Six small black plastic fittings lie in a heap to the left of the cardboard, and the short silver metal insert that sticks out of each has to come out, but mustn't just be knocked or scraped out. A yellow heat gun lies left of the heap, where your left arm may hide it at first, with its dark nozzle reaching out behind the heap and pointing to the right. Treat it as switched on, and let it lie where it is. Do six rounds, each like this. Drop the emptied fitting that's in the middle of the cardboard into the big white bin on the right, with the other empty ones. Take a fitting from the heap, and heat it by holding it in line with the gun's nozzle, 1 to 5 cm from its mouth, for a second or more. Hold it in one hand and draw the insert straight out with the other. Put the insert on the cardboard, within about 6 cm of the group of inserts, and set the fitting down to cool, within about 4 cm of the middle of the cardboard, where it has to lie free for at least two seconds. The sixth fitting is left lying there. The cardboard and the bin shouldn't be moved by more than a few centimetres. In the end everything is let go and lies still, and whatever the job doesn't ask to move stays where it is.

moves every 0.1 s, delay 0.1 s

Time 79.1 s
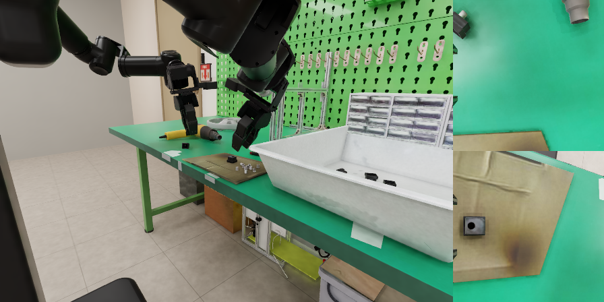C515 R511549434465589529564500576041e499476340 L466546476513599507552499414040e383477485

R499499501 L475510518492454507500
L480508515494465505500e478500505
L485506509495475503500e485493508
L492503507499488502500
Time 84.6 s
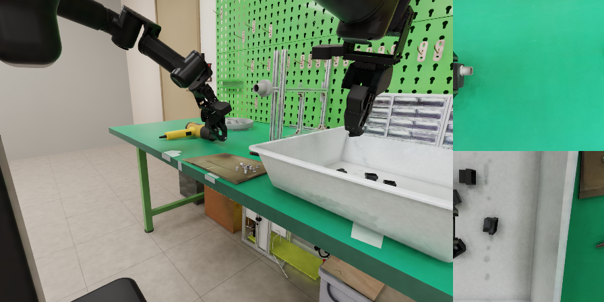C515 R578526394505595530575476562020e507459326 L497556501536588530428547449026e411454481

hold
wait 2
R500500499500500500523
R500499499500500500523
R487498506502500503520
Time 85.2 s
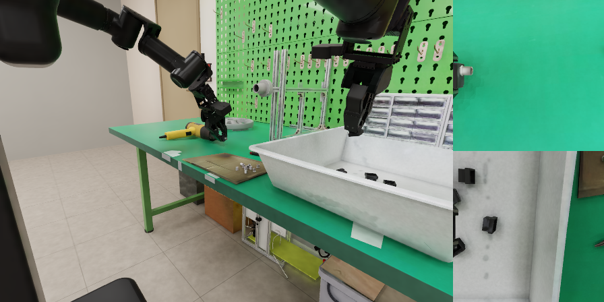C515 R578526394505595531575476562029e506459325 L497557501536588530428547449026e411455481

R473498513503499505507
R453500521503498508482
R440501526504498510481
R434500530505497511486
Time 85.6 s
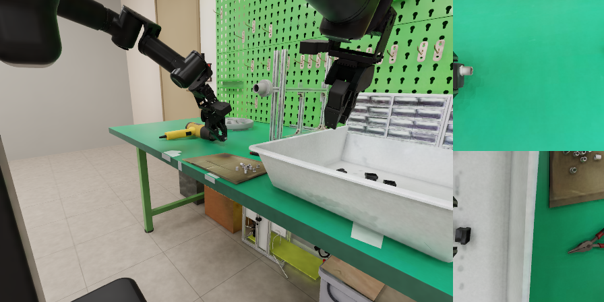C515 R566524401497594535577480561032e505461321 L497557501536588530428547449026e411455481

R435500529505497511500
R436502530506497511500
R436504532506496511500
R438510534508496511500 L504496488496501499490
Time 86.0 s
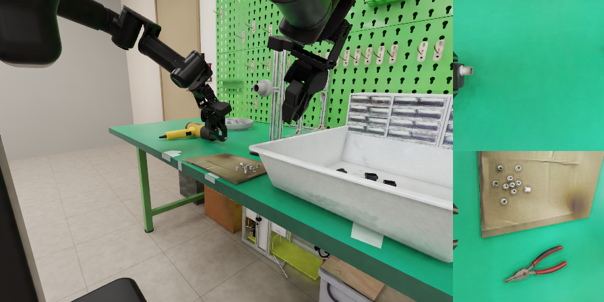C515 R540524413482589542577487562023e503465318 L497557501536588530428547449026e411455481

R438513538510496510500 L508493475492502498490e493502505
R441519539511497510500 L508488456482505494490e480501516
R442522541512496509500 L503488443474506491490
R445525541513496509500 L493488440468507489490
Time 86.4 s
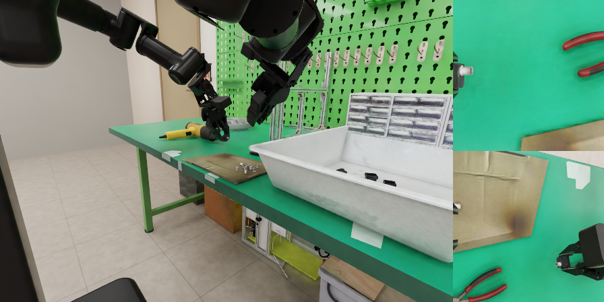C515 R518529428469579553576487564023e500473320 L499554488542590512427542445026e406455484

R447526541513496509500 L489488438465508488490
R459523532510498508500 L484490443465508489490
R468518523507498506500 L484491443466508489490
R483511511503499503500 L487494457474506491490
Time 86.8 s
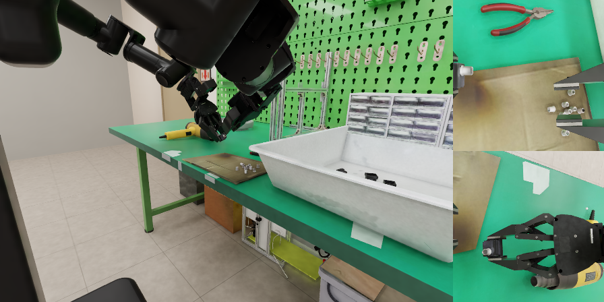C515 R500536443459565564575484565023e494483326 L496548462556575464426526438026e392460491

R492506503 L490498470481504494490
R498502500 L496499486491501497490
R498502499 L498501497
R498502499
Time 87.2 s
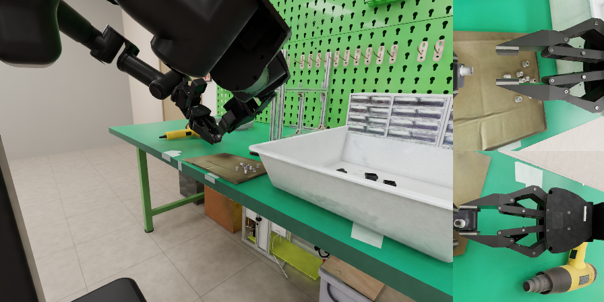C515 R498538445458564564575484565023e493485328 L493547451559561446424518437026e387467490

R498502499 L501499502
R499502499 L501499502
L501499501
hold
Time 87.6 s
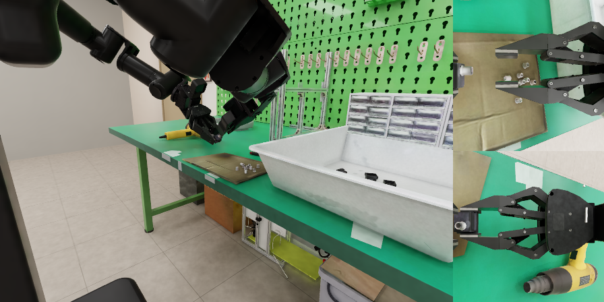C515 R497538445457564564575484565023e493485328 L493547451559561447425518437026e387467490

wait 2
R497504505500500499495
R494508509499500499495
R492508510
R495506509
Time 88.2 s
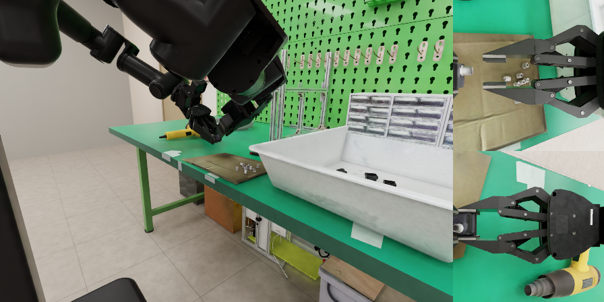C515 R496541446458564564574484565019e492486329 L493547451559561447425518437026e387467490

R497505508
R496504508
R498501506
R500499503
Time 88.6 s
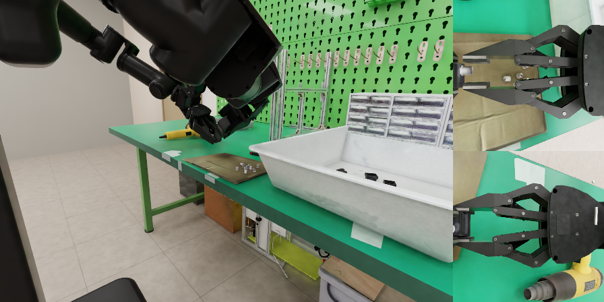C515 R494543449458565564574485565019e491487332 L493547451559561447425518437026e387467490

R501499502500500499482
R500499502500500499482
R500498502500500500490
R499498501500500500494
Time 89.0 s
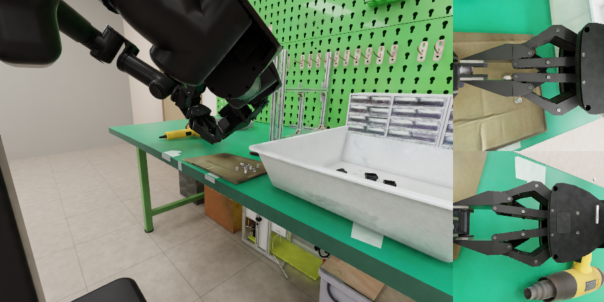C515 R494543449458565564574484565007e491487332 L493547451559561447424518437026e387467490

R501496499500500500494
R502494496501500500494
R504492494
R504491493
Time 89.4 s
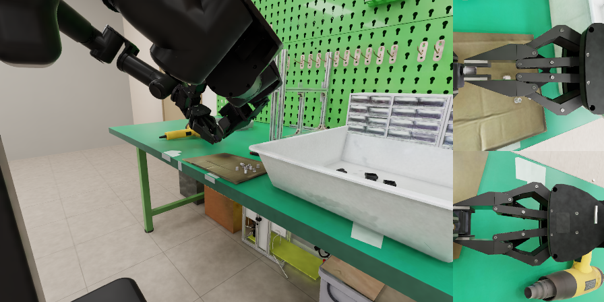C515 R495542448458565564574484565007e492487331 L493547451559561447424518437026e387467490

R503496495
R502499498
hold
hold
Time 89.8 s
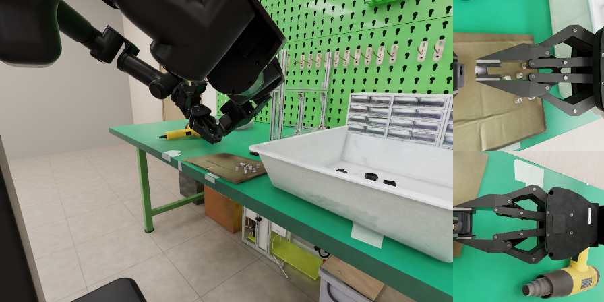C515 R495540447458564564574483565007e493485330 L493547451559561447425518437026e387467490

R508494490494501497494
R515488482489501495494
R531498477480502487494
R543516475470504482494
R546522477467504480494 L506505492505499505490
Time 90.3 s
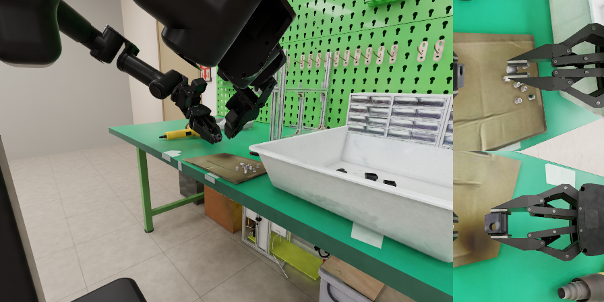C515 R504542438469582547575491565007e496480331 L493547451559561447425518437026e388467490

R547522480467503480494 L512509483510498509490
R536521485475502485494 L518508470513499510490
R526518491483502489494 L519511469515499511490
R516518494490501494494 L513511475510500508490
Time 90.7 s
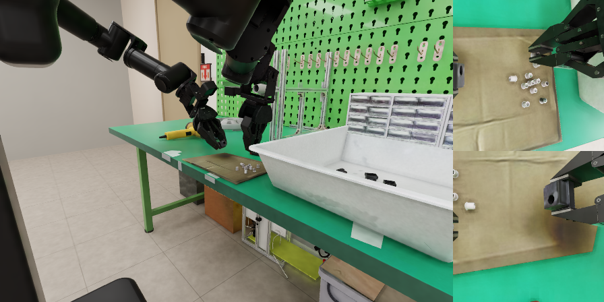C515 R520552430492599511577499564007e500474346 L498552446552576460425517436026e396465487

R507519498495500497494 L509510484504500504490
R503519499 L504515496
R500519499 L502517495
R499513498 L500511496
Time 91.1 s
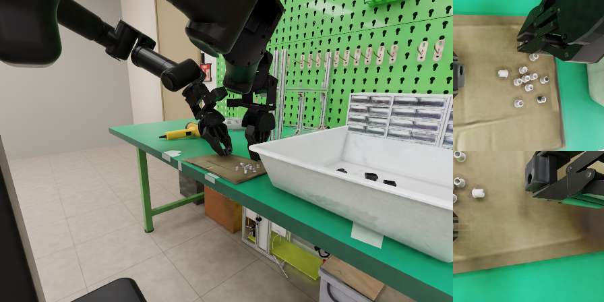C515 R523558429497600505577499564007e498475352 L501557441548581465425517437026e405465481

R500506499 L499505498
R500502500500500500514 L500501498500501500515
R500501500500500500510 L500501498500501500515
R500501499500500500507 L500501498500500500513
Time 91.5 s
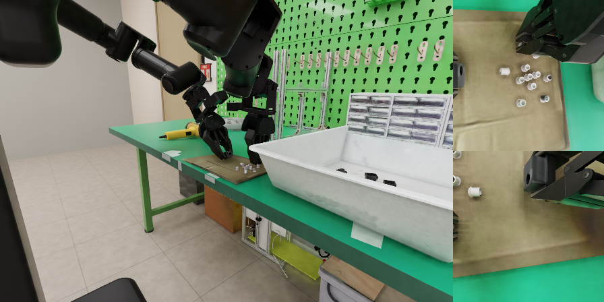C515 R523561429497600504577500564012e497476353 L502559440548581465424517437031e405466480

L499501498
L499501498
hold
hold
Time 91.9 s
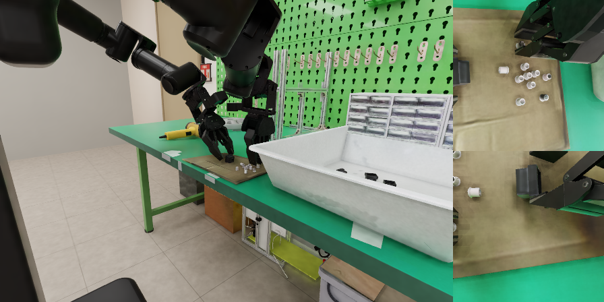C515 R523561429497600504577500564016e498476352 L501559440548581465424517437039e405466481

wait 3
R500496501 L495491505
R500493501 L490482510
R501484500 L486473521502500500500
R502476500 L483468526503500501500
R503468501502500500500 L477465533504499503500
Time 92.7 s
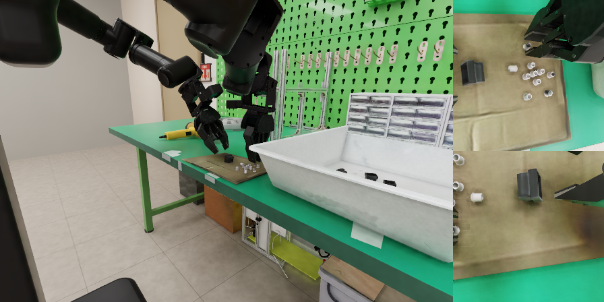C515 R523557429496600504577501564016e499475351 L496552444546582466424517437039e400461486

R503465501503500501500 L473465539506499504500
R506459499507501505540 L474466541507499504530
R506455498511501509540 L475467539507498504530
R509460496511501507540 L481474530506498503521e479483511
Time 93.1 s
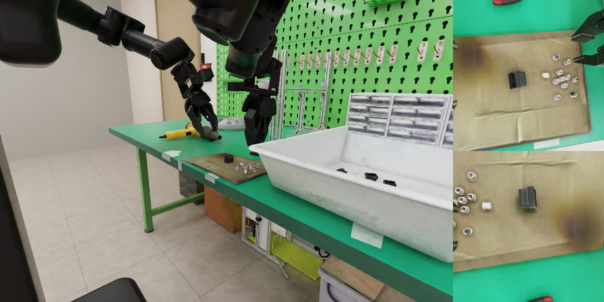C515 R522544428490599510577501564036e502471346 L485540458541587473424516437056e392450494

R507469497508501505525 L487480521504499502506e484489507
R502485498504500503514 L495489509
R502495499502500501505 L499495504
L500498501
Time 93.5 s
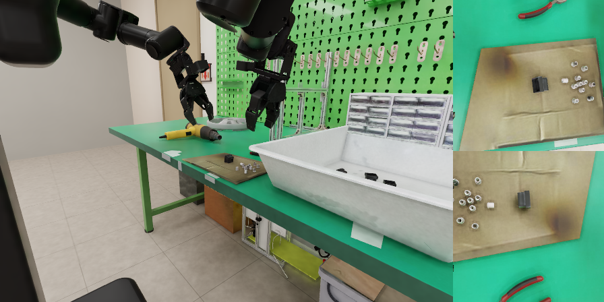C515 R525534428484597520577500564069e504468339 L480534465539589478424517437069e386446497

L500498502
L501499502
L501499502
hold
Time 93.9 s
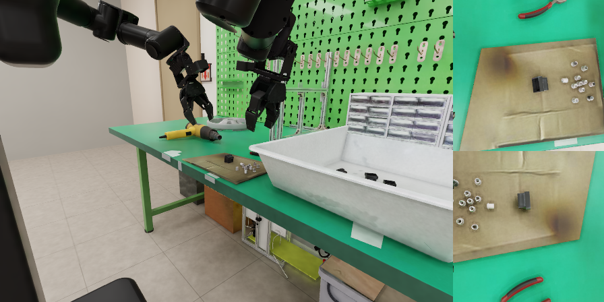C515 R525534427484597520577500564070e504468338 L480534465539589477424517437069e386446497

hold
hold
hold
hold
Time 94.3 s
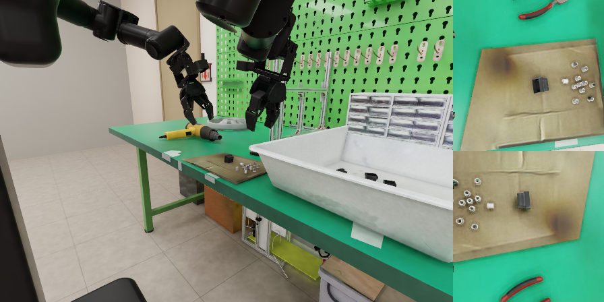C515 R525534427484597520577500564070e504468338 L480534465539589478424517437069e386446497

hold
hold
hold
hold
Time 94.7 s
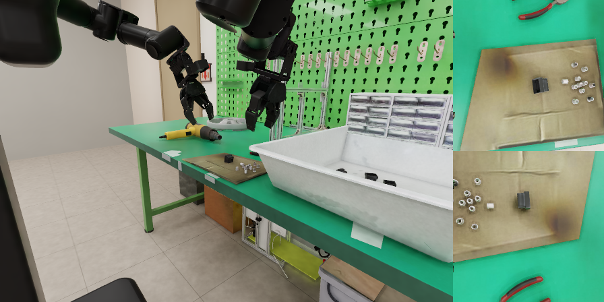C515 R525534427484597520577500564070e504468338 L480534465539589478424517437069e386446497

done
